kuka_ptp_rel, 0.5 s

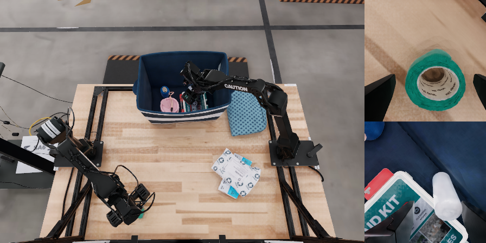R joints -31 124 100 -39 15 4, 312 -41 91, 45 23 -86, 72 -66 20, 45. L joints -45 96 53 -26 0 1, -250 213 42, -26 -24 -94, -70 72 0, 74. Camera -303 13 1024, 42 0 -91, 0 -100 -1

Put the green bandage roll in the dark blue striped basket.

R: GRIP(46.0)
L: PTP_REL {A1 -0.03, A2 0.88, A3 -0.32, A4 1.17, A5 0.01, A6 0.02}
L: GRIP(69.8)
